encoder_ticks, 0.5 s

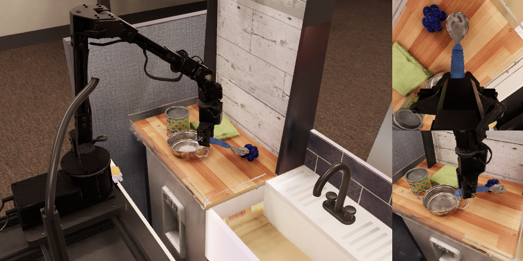R joints -1 7 31 0 50 44, 282 -6 69, 3 1 -100, -72 -69 -3, 23. Camera -156 -729 630, 42 73 -54, 87 -50 0
2031,2127,2406,2052,2619,2552,23

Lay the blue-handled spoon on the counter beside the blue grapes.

1972,2229,2363,1992,2528,2561,0
